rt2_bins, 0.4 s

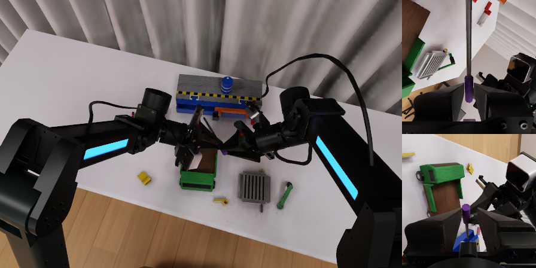R 370 -15 160, -19 78 -60, 5 61 79, 21. L 387 10 143, 6 -94 -33, 59 -23 77, 12. Camera 149 6 763, 38 7 -92, 20 -98 0

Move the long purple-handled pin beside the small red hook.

0 129 122 132 128 127 128 188 128 128 127 129 129 128 255
